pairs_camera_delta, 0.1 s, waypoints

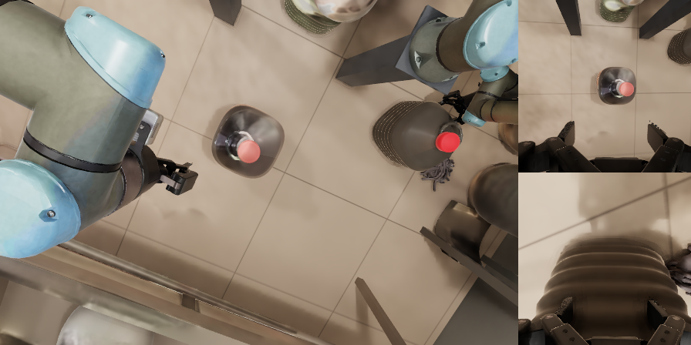R 799 -257 1393, -49 20 85, 66 73 20, 87. L -164 -27 544, 6 -17 98, 90 43 2, 87. Camera 1531, 5 22 -97

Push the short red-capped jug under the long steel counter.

R: position x=+2 y=-3 z=+1 rotation rx=-0.6 ry=-0.7 rz=+0.0 grip=+1 | L: position x=+0 y=+0 z=+0 rotation rx=+0.0 ry=-0.2 rz=+0.3
